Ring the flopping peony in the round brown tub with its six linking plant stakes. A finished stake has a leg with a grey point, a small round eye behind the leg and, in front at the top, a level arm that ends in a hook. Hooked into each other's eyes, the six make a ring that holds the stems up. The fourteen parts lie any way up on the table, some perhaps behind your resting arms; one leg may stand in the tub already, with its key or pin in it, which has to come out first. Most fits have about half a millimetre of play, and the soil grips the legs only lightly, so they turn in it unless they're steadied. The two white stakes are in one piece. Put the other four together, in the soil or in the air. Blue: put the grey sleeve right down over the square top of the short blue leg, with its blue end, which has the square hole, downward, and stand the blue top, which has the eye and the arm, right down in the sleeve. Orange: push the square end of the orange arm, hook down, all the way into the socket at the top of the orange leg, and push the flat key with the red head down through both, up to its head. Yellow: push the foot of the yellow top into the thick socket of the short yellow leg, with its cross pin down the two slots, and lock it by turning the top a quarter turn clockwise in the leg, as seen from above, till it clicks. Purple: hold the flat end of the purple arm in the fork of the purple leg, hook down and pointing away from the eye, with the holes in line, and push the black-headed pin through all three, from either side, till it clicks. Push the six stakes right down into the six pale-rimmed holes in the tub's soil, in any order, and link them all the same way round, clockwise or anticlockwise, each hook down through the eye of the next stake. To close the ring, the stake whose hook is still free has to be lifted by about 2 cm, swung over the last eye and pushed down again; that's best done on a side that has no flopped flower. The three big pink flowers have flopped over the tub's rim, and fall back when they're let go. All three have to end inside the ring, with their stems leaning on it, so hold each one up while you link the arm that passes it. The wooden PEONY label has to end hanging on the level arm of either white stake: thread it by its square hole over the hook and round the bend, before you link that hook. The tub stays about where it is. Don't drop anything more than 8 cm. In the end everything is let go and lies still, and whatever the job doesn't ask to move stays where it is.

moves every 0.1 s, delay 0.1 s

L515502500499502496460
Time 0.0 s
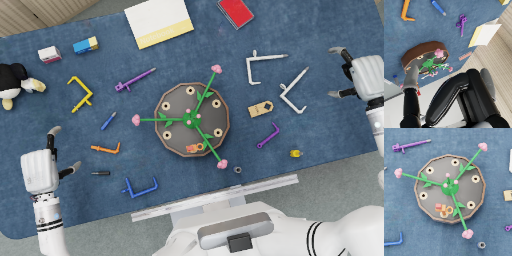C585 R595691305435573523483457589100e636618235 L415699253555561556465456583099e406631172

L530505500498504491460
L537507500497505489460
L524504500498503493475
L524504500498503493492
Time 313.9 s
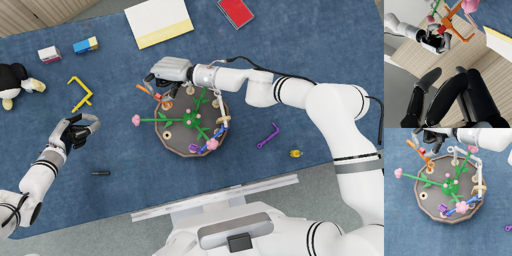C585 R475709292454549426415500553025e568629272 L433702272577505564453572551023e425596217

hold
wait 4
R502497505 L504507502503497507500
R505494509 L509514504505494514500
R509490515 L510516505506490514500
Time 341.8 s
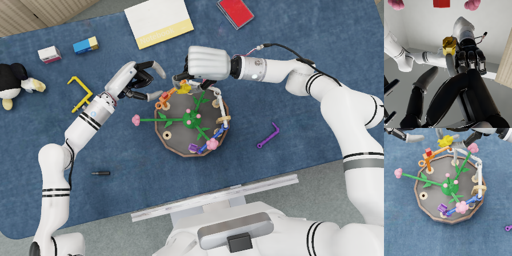C585 R494686293446558438421440513023e581640271 L480683294598486485515499599033e422668194

R491496500
R492497500
R492496500500499502490
R493497501
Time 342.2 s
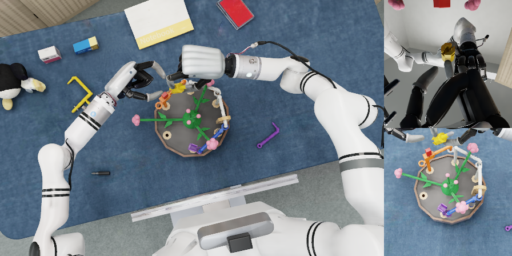C585 R491685293447557438421439511023e578641271 L480683294598487485515499599033e422667194

R493497501501499502490
R495497500
R497498499
hold
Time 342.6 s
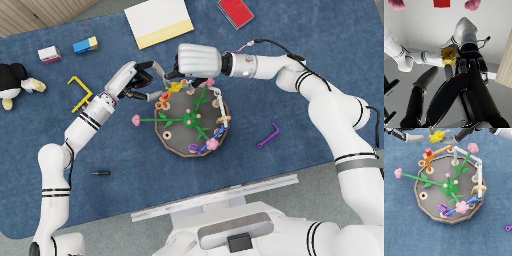C585 R489684293446557437422438510023e576643270 L480683294598487485515499599033e422668194

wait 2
L503502499
L505503498501499500500
L505503499
L505503499
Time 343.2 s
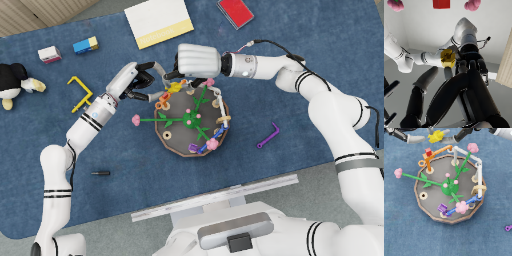C585 R488684293446557437423438510023e576643270 L481684293598487485515498599033e423668193

L506503499
L505503499
L504503499
L506503499
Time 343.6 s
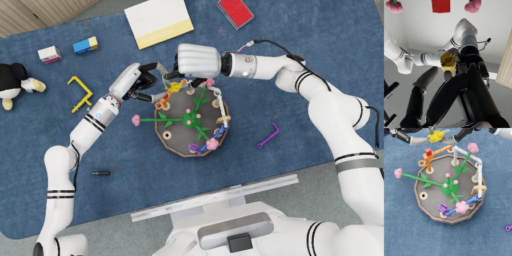C585 R488684293446557438423438510023e576643270 L483684293598487486514498599033e424669193

L505502499
L505502499
L506503499
L505503499
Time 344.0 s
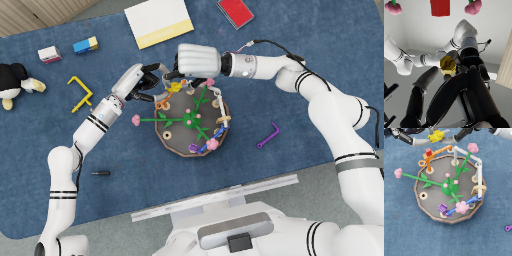C585 R488684293446557438423438510023e576643270 L485685293598487486514498599033e424670193

L504502499
L504502499
L504502499
L503502499
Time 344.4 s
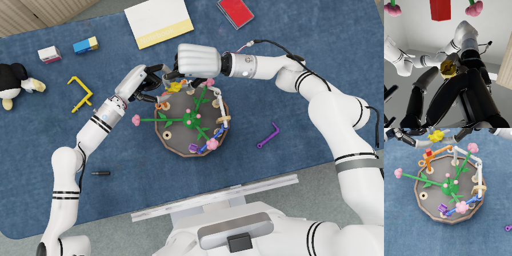C585 R488684293446557438423438510023e576643270 L486686293598487486514498599033e425670192

L502501499
L502501500
hold
hold
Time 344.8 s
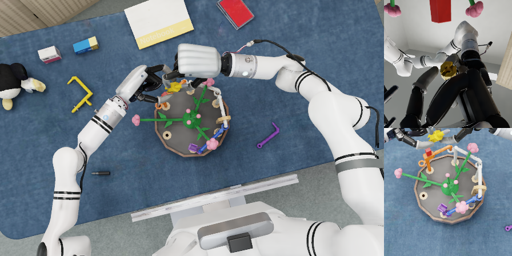C585 R488684293446557438423438510023e576643270 L487686293598487486514498599033e425671192

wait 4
L500500500500499500464
L500500500500499500464
L500500499500500500482
L500500500500500500482
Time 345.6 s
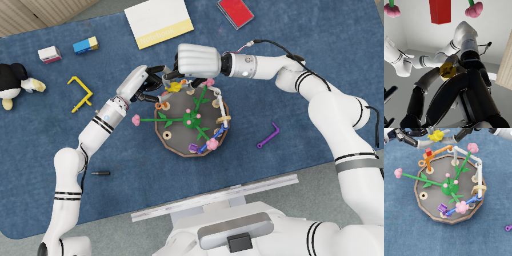C585 R488684293446557438423437510023e576643270 L487686293598487486514498599023e425671192

L500500500500500500482
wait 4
R500500500500500500524
R500500500500500500524
R500500500500500500516
R500500500500500500506
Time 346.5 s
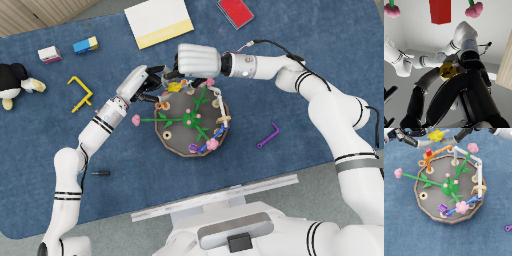C585 R488684293446557438423437510033e576643270 L487686293598487486514498599023e425671192

hold
hold
R500500500
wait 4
R513495507
R525489514
R529488518501502500500
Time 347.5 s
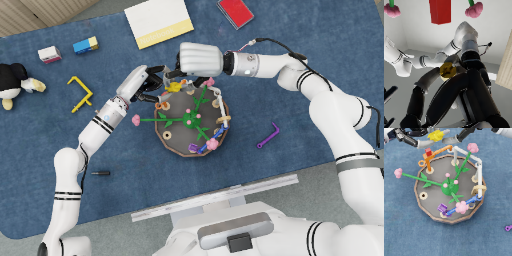C585 R491682294446556437423437510035e577643270 L487686293598487486514498599023e425671192

R531496513501503500500
R534504510499504500500
R534507509499505499500
R534507508500505499500 L501503501499502505490
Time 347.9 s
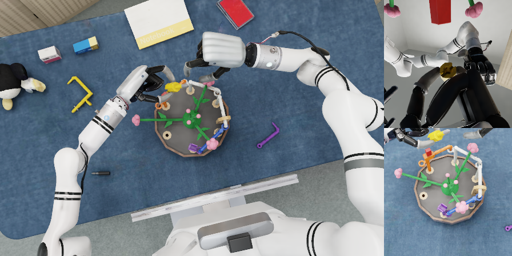C585 R504681299443556439423437514035e584643270 L487686293598487486514498599023e425670193

R535507506499505500500 L503505502497505510490
R535508505499505500500 L503505503497505511490
R535507504499504499500 L502506503497505512490
R536507504499504499500 L503507502496505512490
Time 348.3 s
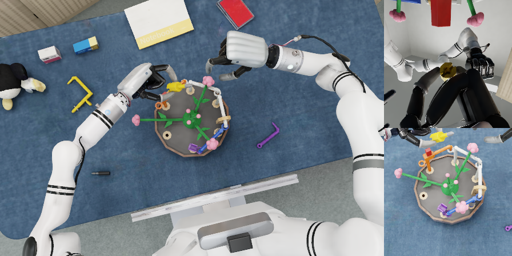C585 R517683302439555442425437520035e592644268 L488688293598497481519505598023e420663197

R535508503500505499500 L503505503497505512490
R535509501500505499500 L502506503497506512490
R536508499499505499500 L502506503497506512490
R535508499499505499500 L502506503497505512490
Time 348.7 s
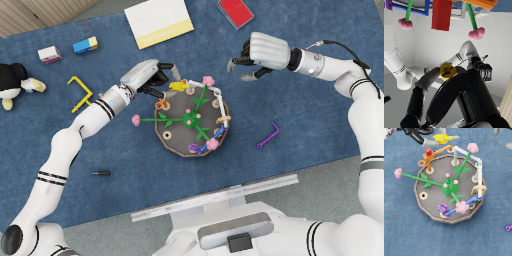C585 R531687302436555446425438525035e599646265 L490691294596512473525514596023e416652206

R520505500 L503507503496506514490
R506502500 L502508505496507517490
L503508504496509518490e511471530
L503509503497509518490e515475528
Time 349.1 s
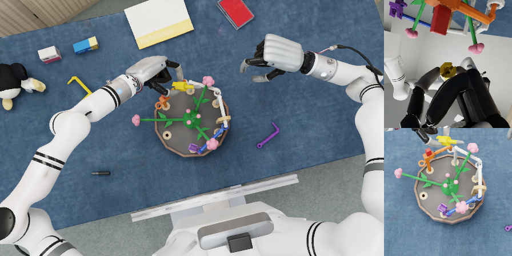C585 R538688303435555448426439528035e603647263 L491694295589528464529526592023e417639217

L502509501499509518490
L501508501501509518490
L500507500503508517490
L499507498505508517490
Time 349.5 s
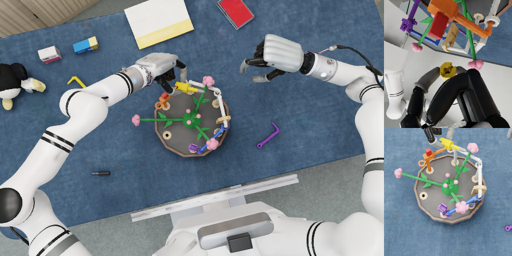C585 R538688302435555448426439528035e603647263 L492698296574548453533535588023e423629226

L498506497508509516490
L497504497510509515490
L496504495512509514490
L495503495514510513490
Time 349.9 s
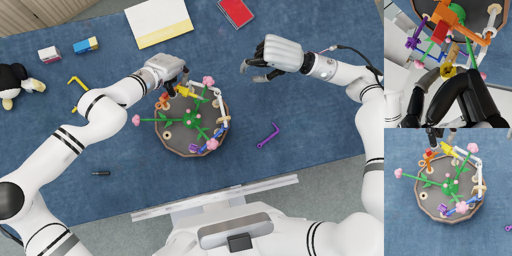C585 R538688302435555448426439528035e603647263 L492700294556567452535534587023e426620229

L494502495514509512490e494495494
L494501496513508510490e490508492
L494502497511507508490
L495502496510506507490
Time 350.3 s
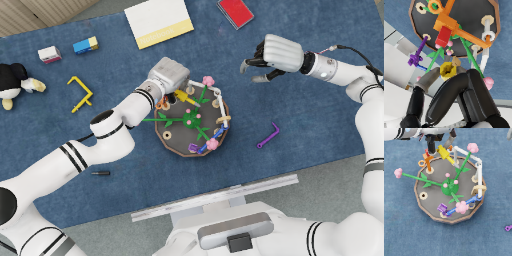C585 R538688302435555448426439528035e603647263 L490701291541582459541524588023e424618227

L496502495510506507490
L496501496509505507490
L497500499505502504490
L499500501
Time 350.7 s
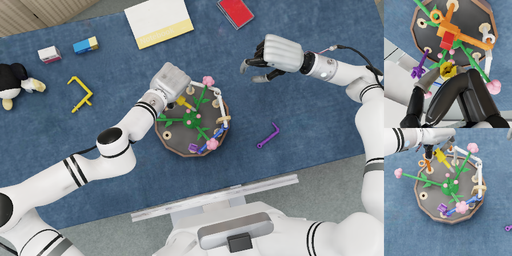C585 R538688302435555448426439528035e603647263 L489702289530590467545517588023e421623224

hold
hold
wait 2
L498500496506504504490
L496502493512507508490
